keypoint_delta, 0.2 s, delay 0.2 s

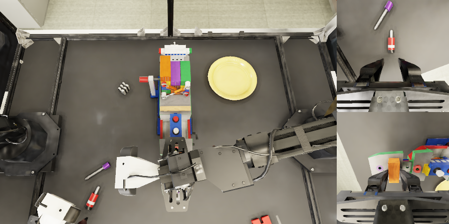R 18 541 15, 0 100 0, -1 0 100, 26. L -252 623 -98, 13 94 31, 92 0 -38, 37. Camera 684, -1 95 32, 100 1 0

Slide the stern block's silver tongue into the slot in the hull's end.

R501498504498500526499500474 L500500500496500502504500498
